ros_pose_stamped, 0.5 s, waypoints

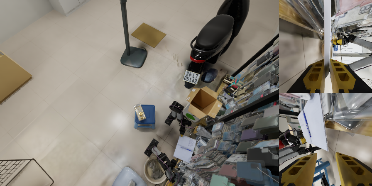R 283 -199 57, 6 86 -50, 12 -51 -85, 45. L 215 89 77, 42 -85 -30, -7 -37 93, 9. Camera -58 -395 1801, -25 34 -91, 80 60 0
right_pose: {position: {x: 0.2825, y: -0.1989, z: 0.0571}, orientation: {x: -0.866, y: -0.036, z: -0.055, w: 0.495}}
right_gripper: {position: 0.0446}
left_pose: {position: {x: 0.2151, y: 0.0892, z: 0.0770}, orientation: {x: 0.802, y: 0.092, z: 0.199, w: 0.556}}
left_gripper: {position: 0.0092}

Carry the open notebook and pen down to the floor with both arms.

right_pose: {position: {x: 0.2802, y: -0.1974, z: 0.0593}, orientation: {x: -0.863, y: -0.029, z: -0.045, w: 0.502}}
right_gripper: {position: 0.0436}
left_pose: {position: {x: 0.2130, y: 0.0894, z: 0.0723}, orientation: {x: 0.804, y: 0.102, z: 0.192, w: 0.553}}
left_gripper: {position: 0.0058}
